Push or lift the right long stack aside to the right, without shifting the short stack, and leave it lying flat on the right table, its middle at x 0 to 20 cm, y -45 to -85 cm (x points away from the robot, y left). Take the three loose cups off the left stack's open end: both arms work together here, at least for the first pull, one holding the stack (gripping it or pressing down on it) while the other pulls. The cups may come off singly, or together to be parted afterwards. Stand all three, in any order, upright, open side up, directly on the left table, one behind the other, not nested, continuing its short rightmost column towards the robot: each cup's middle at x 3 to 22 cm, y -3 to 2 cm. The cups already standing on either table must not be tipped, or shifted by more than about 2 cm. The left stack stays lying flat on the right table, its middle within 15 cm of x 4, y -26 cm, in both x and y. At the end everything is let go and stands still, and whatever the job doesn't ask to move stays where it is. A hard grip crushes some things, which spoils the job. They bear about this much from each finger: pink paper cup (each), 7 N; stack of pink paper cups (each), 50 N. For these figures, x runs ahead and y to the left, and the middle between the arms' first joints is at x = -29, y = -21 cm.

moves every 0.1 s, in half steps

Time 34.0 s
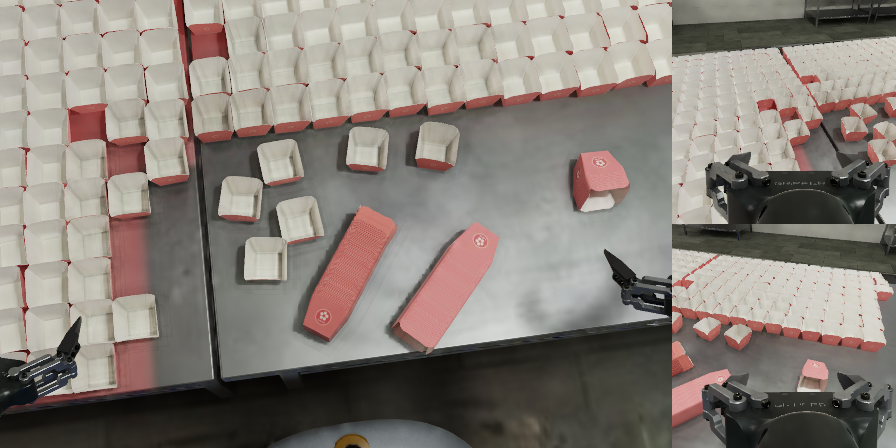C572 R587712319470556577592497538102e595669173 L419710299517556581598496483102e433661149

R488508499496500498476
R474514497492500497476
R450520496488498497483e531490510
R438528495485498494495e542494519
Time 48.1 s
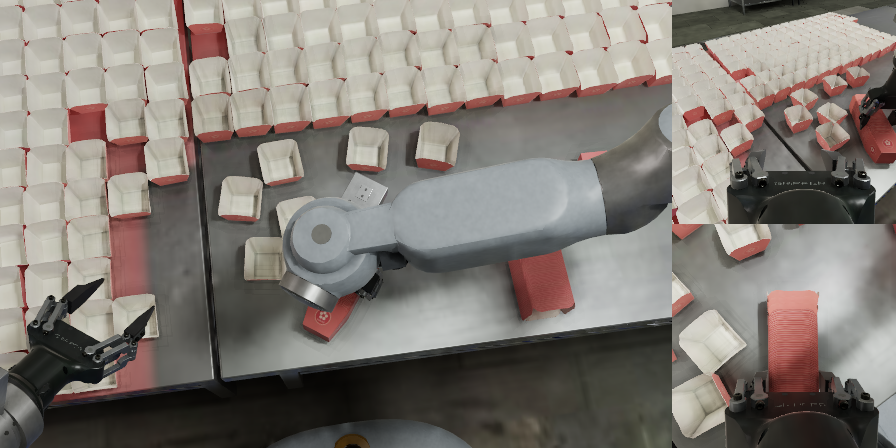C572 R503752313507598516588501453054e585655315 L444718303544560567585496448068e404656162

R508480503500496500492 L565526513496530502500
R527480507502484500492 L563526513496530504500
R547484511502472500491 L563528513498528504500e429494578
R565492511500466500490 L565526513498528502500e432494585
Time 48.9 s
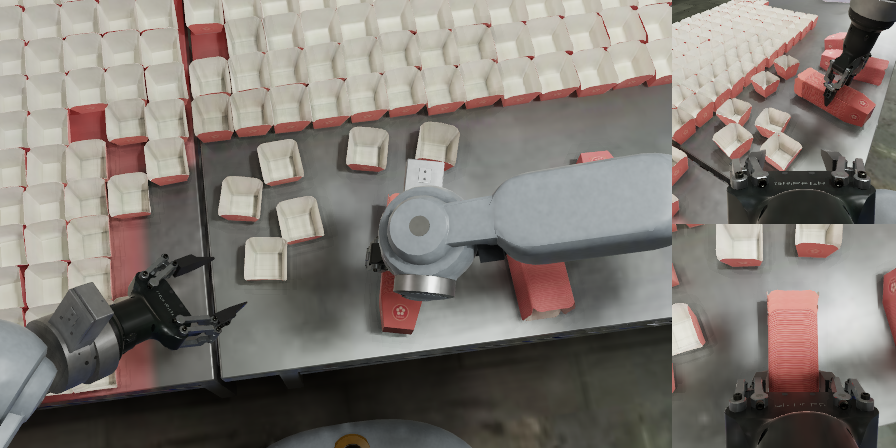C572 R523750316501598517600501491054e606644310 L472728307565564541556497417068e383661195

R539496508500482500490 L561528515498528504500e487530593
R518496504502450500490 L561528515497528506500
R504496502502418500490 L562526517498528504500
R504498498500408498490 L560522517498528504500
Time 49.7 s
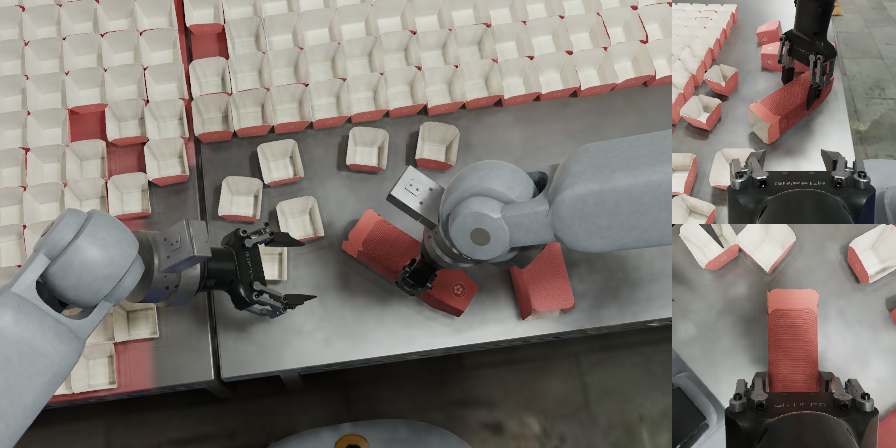C572 R526750318483598508556503583054e613628309 L493737310571569512519497402068e388676227

R511496509502410496490 L527518509500520504500
R511498507502410496490e436410533 L521518506500510502500
R511500505502410496490e424414532 L518520504
R509502507502448496490 L516520500
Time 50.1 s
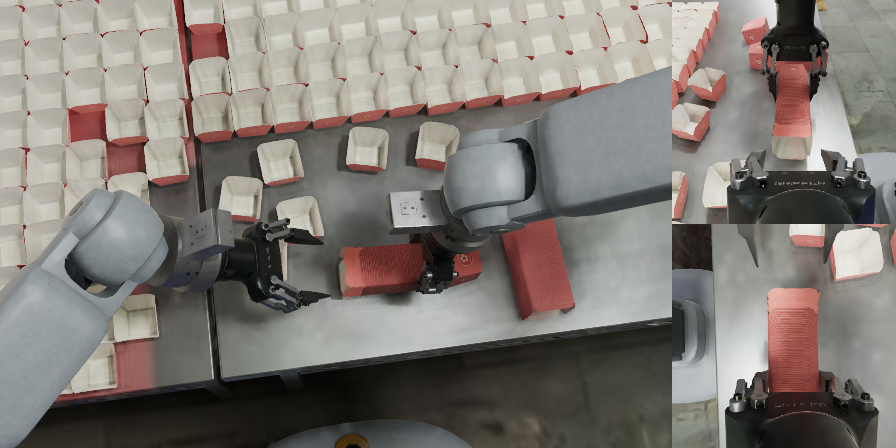C572 R525750319481598497491501600054e600610316 L498740311571570505510497401068e391679234

R509504509500488496490 L514518504
R504504502e471474509 L510512503
R502504502e461468510 L508510503
R505506507 L508510503
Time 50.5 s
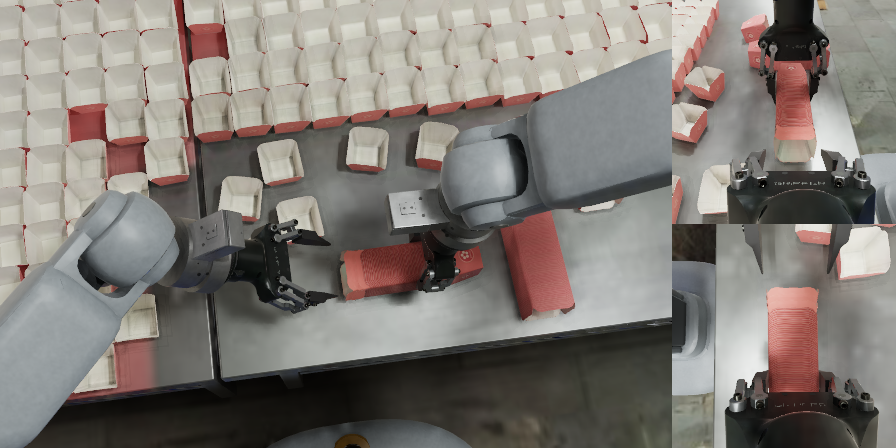C572 R526751319483598496486502599054e592605319 L500743311571570505510497401068e393681235

R505508507 L510510501
R502508502e473484507 L508508501e499498510
R502508500e465480508 L508508501e499498510
R506506505 L506510503
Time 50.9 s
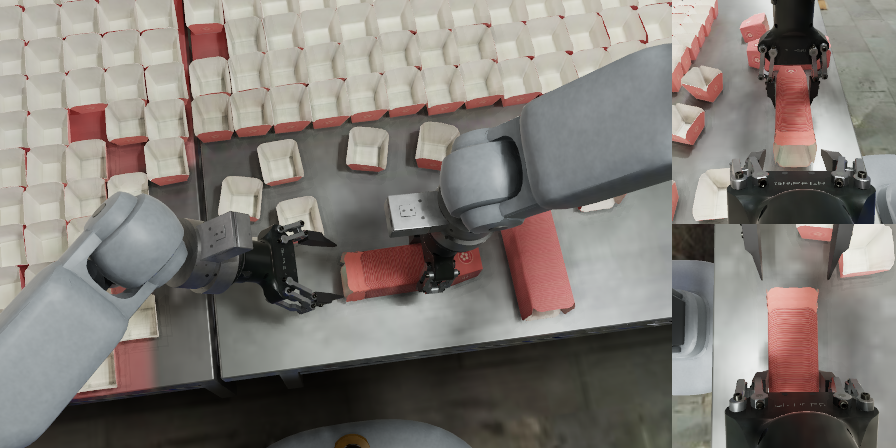C572 R526752319483598496486502599054e588603320 L502744312571570505510497401068e393681236

R503502506 L504508502
R502502504
R504500502
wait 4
L502506498
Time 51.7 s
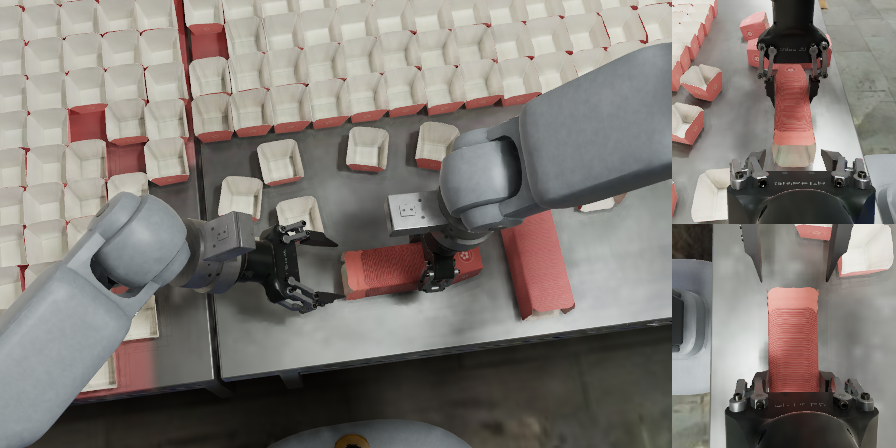C572 R526753320483598496485502599054e588603320 L502745312571570505510497401068e394681236

L504514498
L512524497
L520532498
L522530499
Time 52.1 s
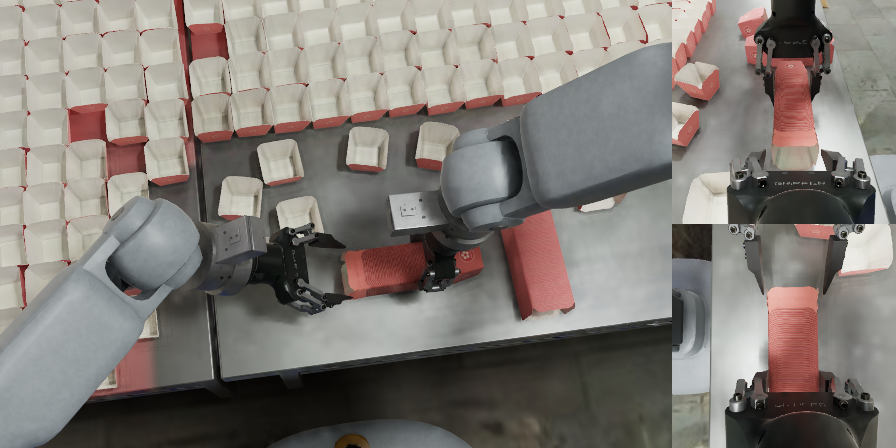C572 R526753320483598496486501599054e588603320 L505750312571570506510497401068e396683237

L520524498
L514516500
L510512499
L504508500500500500483
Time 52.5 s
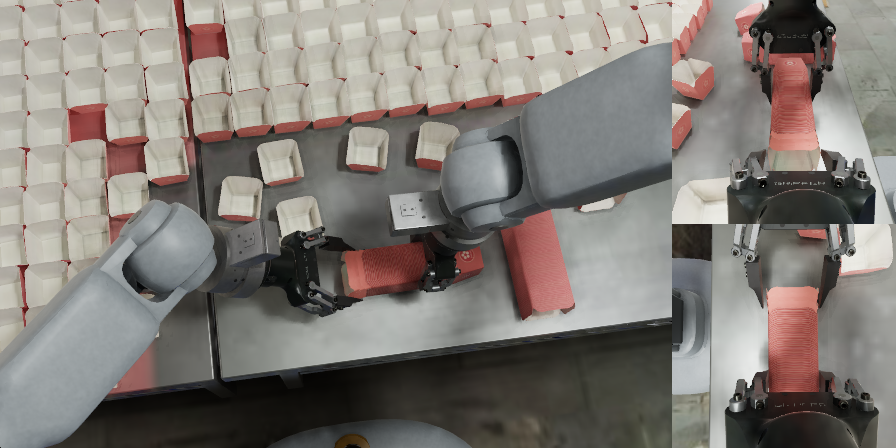C572 R526753320483598496486501599054e588603320 L508753312571570505510497401066e399685238

L500502500500500500483
L498500500500500500488
hold
hold
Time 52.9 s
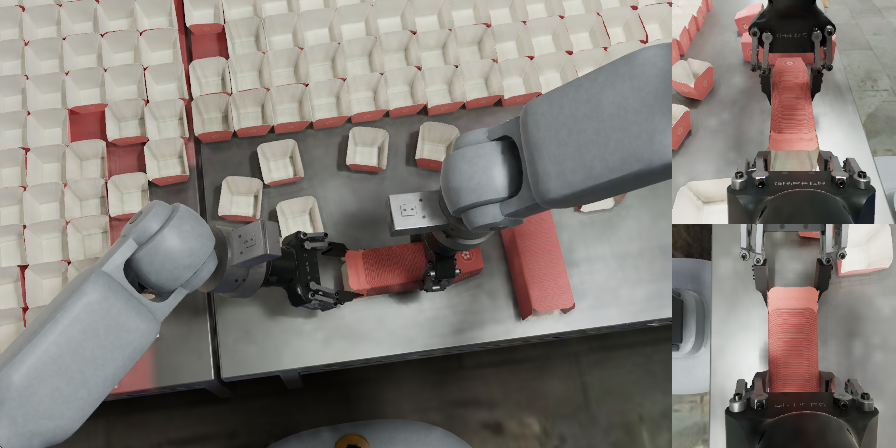C572 R526753320483598496486501599054e588603320 L508753312571570505510497401053e399685238

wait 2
L490500499
L480500498
L464498496
L453498493
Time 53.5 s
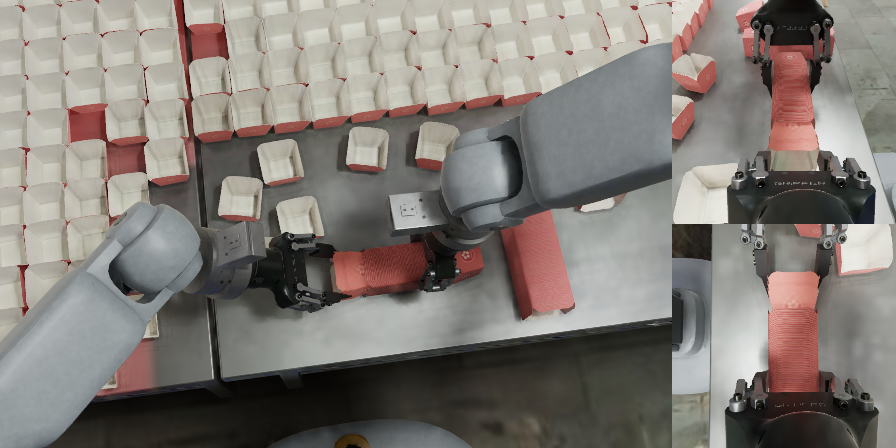C572 R526753320483598496486501599054e588603320 L503753312571570505510497401053e396683236

L457478493
L464456494
L474428497
L478414498
